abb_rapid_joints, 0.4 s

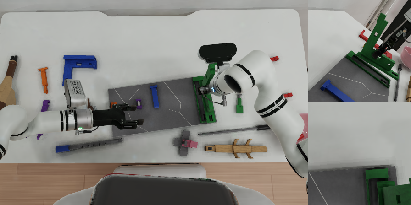R joints 36 111 -108 -81 29 90 33, 352 -168 78, 15 2 -99, 10 -99 -1, 14. L joints -15 -91 130 61 44 55 -97, 269 74 129, 14 -88 -46, -77 -39 51, 59. Camera 145 3 861, 22 1 -98, -2 -100 -2
T_ROB_R: MoveAbsJ [36.1,110.6,-108.2,-81.1,29.4,89.5,32.7], vmax, fine, tool0;
T_ROB_R: g_MoveTo 14.0;
T_ROB_L: MoveAbsJ [-14.9,-91.1,130.4,61.3,44.4,55.4,-97.2], vmax, fine, tool0;
T_ROB_L: g_MoveTo 58.8;

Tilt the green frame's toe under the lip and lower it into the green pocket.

T_ROB_R: MoveAbsJ [38.3,111.2,-110.2,-78.5,30.4,88.7,33.6], vmax, fine, tool0;
T_ROB_R: g_MoveTo 0.0;
